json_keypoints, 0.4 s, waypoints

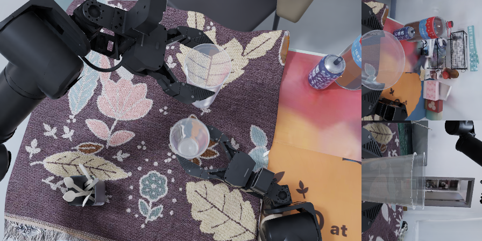R 365 22 88, 30 95 -1, 95 -30 2, 72. L 464 -10 309, 6 -85 -53, -100 -7 -1, 80. Camera 206 3 923, 24 5 -97, 19 -98 0
{"right": {"points": [329.1, -92.3, 88.3, 321.3, 36.1, 86.8, 409.5, 8.1, 88.6]}, "left": {"points": [455.9, 91.4, 372.1, 413.6, -13.8, 308.4, 513.7, -6.6, 309.0]}}

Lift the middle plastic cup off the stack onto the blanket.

{"right": {"points": [328.3, -92.5, 86.5, 322.4, 35.2, 84.2, 406.6, 8.6, 85.5]}, "left": {"points": [483.9, 86.9, 278.7, 447.9, -20.0, 214.9, 545.0, -7.7, 214.6]}}
